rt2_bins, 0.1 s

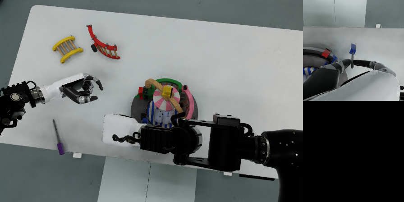R 267 113 81, -8 9 -99, 1 100 9, 2, tips -25 141 198, -32 164 212, -39 127 163, -60 130 156, -82 134 150. L 402 197 89, -23 -97 5, 92 -24 -32, 30, tips 28 114 189, 30 180 200, 37 127 148, 58 132 142, 80 136 135. Camera 184 -1 773, 29 4 -96, 9 -100 -1

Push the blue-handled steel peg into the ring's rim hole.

0 131 129 135 136 134 126 255 128 128 128 128 128 128 128 128 128 128 128 128 128 128 128 128 128 128 128 128 128 157 128 128 128 128 128 128 128 128 128 128 128 128 128 128 128
